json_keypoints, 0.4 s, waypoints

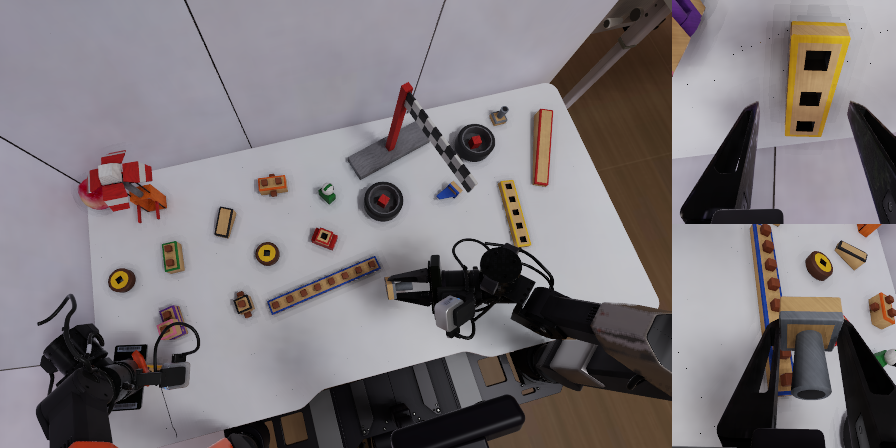R 222 -35 142, 26 92 -31, 83 -5 56, 31. L 200 472 58, 6 20 -98, -97 22 -1, 52. Camera 177 86 823, 27 -7 -96, -26 -97 0
{"right": {"points": [191.1, -145.4, 178.3, 201.3, -34.2, 127.6, 243.4, -36.8, 155.7]}, "left": {"points": [192.9, 447.9, 174.8, 164.6, 480.3, 57.2, 234.7, 464.1, 57.8]}}

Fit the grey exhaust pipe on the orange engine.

{"right": {"points": [191.6, -145.4, 178.4, 213.9, -34.8, 136.4, 230.5, -35.7, 147.5]}, "left": {"points": [221.8, 421.5, 210.6, 200.5, 431.1, 86.5, 278.1, 428.9, 97.9]}}
